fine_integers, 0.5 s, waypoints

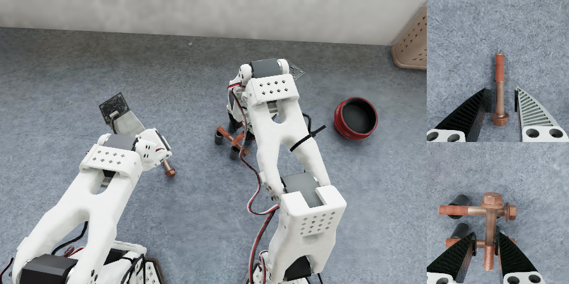R 226 -67 70, -1 -1 -100, -67 -74 2, 9. L 199 84 44, 31 -4 -95, 54 -81 21, 18. Camera 42 -2 451, 41 -1 -91, 3 -100 2
22602,-6736,6954,29103,-11307,-132,887,19887,8368,4401,28350,9027,4324,1806

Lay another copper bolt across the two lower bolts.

22831,-6662,5800,29131,-11300,-78,0,20705,8134,1675,28497,8990,4104,1844
